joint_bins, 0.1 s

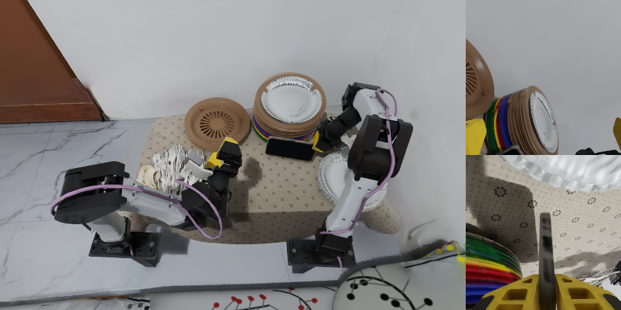R joints -12 117 95 -83 -25 86, 339 -309 425, -13 47 -87, -96 14 22, 11. L joints -81 95 40 76 -79 -46, 214 11 574, 100 -2 6, -7 -40 92, 94. Camera -172 -28 1167, 53 1 -85, 4 -100 1

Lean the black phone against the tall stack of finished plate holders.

128 129 127 130 128 128 0 128 128 128 128 128 128 255
